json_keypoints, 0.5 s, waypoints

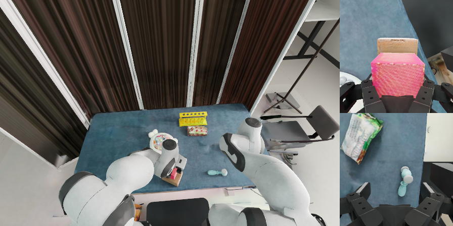R 345 -360 219, 0 0 -100, -100 -2 0, 85. L 314 19 119, 0 0 -100, -90 44 0, 59. Camera -84 22 1152, 64 -1 -76, -6 -100 -3
{"right": {"points": [344.5, -360.2, 339.5, 397.4, -359.4, 219.7, 292.5, -361.4, 219.3]}, "left": {"points": [314.2, 19.5, 239.4, 278.1, 36.7, 119.5, 349.3, 1.6, 119.3]}}

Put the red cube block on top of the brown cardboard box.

{"right": {"points": [344.6, -360.3, 339.5, 397.4, -359.4, 219.7, 292.4, -361.5, 219.4]}, "left": {"points": [313.1, 15.8, 230.3, 290.4, 26.8, 110.4, 334.7, 4.4, 110.2]}}
